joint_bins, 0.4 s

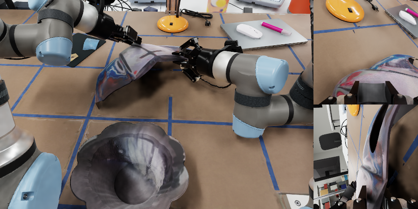R joints 99 -45 134 -245 -57 84, 507 -15 87, 67 65 -34, -33 -15 -93, 22. L joints -83 -116 -127 2 47 19, 588 130 92, 45 -63 -63, -51 -76 40, 39. Camera -68 11 481, 68 5 -73, 6 -100 -1

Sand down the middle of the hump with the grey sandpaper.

128 128 128 128 128 128 1 122 132 121 140 136 126 0
